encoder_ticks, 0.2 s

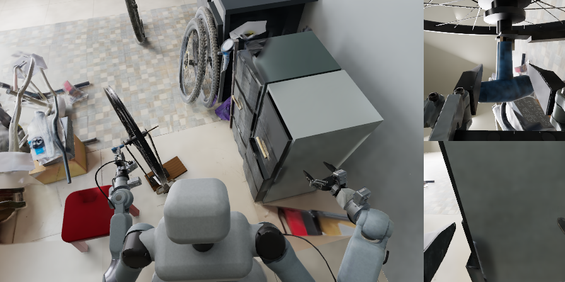R joints -126 55 120 119 65 -35 -57, 293 -461 661, 89 36 -30, 36 -93 -4, 101. L joints 83 -64 -49 -118 59 12 19, 520 451 467, 96 24 -13, -11 -8 -99, 47. Camera -145 -39 1574, 54 0 -84, -3 -100 -2
610,2675,3411,3402,2787,1654,1401,101,2991,1318,1489,709,2721,2179,2268,47

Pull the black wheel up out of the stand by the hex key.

610,2675,3411,3402,2787,1654,1401,101,2963,1325,1503,733,2723,2181,2271,46
